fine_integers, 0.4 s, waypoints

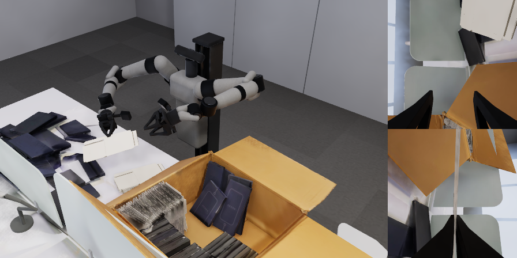R 566 17 247, 53 82 -22, 29 7 95, 2. L 526 249 364, 69 -55 -47, -53 5 -85, 44. Base. Camera 1350 1276 1263, -60 -57 -56, -69 72 0
56626,1653,24743,8737,21153,17960,216,52619,24948,36400,-13793,20328,-14062,4397,0,0,0

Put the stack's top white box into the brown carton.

60867,1554,28743,10082,20618,17856,0,54624,19950,35400,-12343,19782,-15390,4456,-1,3,14
